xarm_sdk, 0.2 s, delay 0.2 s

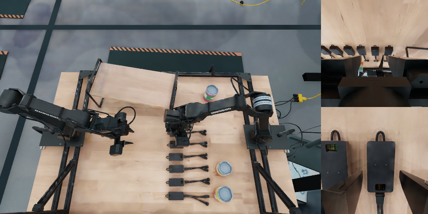R 25 -64 35, 0 16 -99, 100 2 0, 43. L -33 158 119, -2 -71 -71, 100 -2 -1, 49. Camera -301 31 1027, 42 0 -91, 1 -100 1
right.set_servo_cartesian([25.4, -64.3, 34.7, 179.9, -9.3, 91.2])
right.set_gripper_position(463)
left.set_servo_cartesian([-33.1, 158.0, 118.9, -179.1, 44.9, 89.5])
left.set_gripper_position(521)

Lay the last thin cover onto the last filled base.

right.set_servo_cartesian([11.0, -121.4, 99.2, 179.9, -9.4, 91.1])
right.set_gripper_position(467)
left.set_servo_cartesian([-33.2, 158.2, 118.7, -179.0, 44.8, 89.5])
left.set_gripper_position(518)
